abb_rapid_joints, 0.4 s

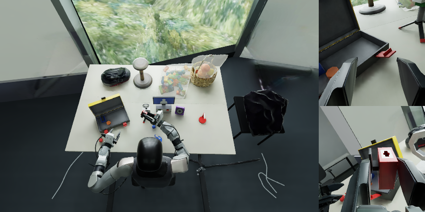R joints -32 -15 24 0 56 15 21, 342 64 179, 52 83 20, 80 -39 -46, 28. L joints 40 59 15 -19 -47 -13 -15, 248 260 106, 93 -28 -22, -32 -94 -15, 45. Camera -144 -41 1193, 47 1 -88, 1 -100 0
T_ROB_R: MoveAbsJ [-32.3,-15.0,24.1,0.5,55.7,15.1,20.8], vmax, fine, tool0;
T_ROB_R: g_MoveTo 28.1;
T_ROB_L: MoveAbsJ [40.5,58.7,15.3,-19.5,-46.7,-13.3,-15.0], vmax, fine, tool0;
T_ROB_L: g_MoveTo 44.6;

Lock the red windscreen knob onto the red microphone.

T_ROB_R: MoveAbsJ [-32.3,-15.0,24.1,0.4,55.7,15.1,20.8], vmax, fine, tool0;
T_ROB_R: g_MoveTo 0.0;
T_ROB_L: MoveAbsJ [51.8,57.5,24.7,-4.1,-58.9,-7.8,-23.8], vmax, fine, tool0;
T_ROB_L: g_MoveTo 44.7;
